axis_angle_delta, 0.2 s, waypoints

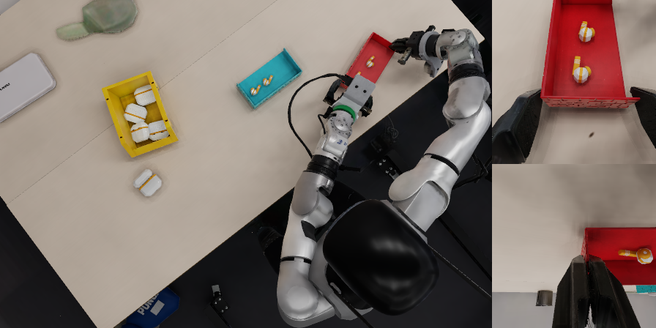R 231 -430 24, 55 16 -82, -27 96 1, 3. L 217 -287 24, 22 -78 -59, -96 -28 1, 74. Camera 225 67 952, 4 -4 -100, -68 -74 0

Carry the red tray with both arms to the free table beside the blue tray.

right position: -0.1 0.1 -0.2; rotation: 0.34 0.93 -0.13 0.7; gripper: 3.0
left position: -0.3 0.0 -0.2; rotation: 0.72 0.09 -0.69 0.8; gripper: 8.2
